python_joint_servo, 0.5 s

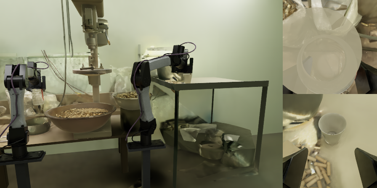R joints -61 78 88 -23 -20 -4, 254 -654 391, 76 -62 -20, -64 -77 -1, 87. L joints 5 105 97 -19 0 -1, 538 373 260, 89 9 -44, 10 -99 1, 73. Camera -976 -91 474, 96 -20 -18, -21 -98 -1
right.servo_j([-1.058, 1.356, 1.536, -0.395, -0.357, -0.072])
right.gripper.move(0.087)
left.servo_j([0.095, 1.828, 1.700, -0.331, 0.000, -0.011])
left.gripper.move(0.073)

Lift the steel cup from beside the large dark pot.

right.servo_j([-0.952, 1.418, 1.529, -0.326, -0.138, -0.026])
left.servo_j([0.091, 1.844, 1.547, -0.186, 0.003, -0.025])
left.gripper.move(0.033)
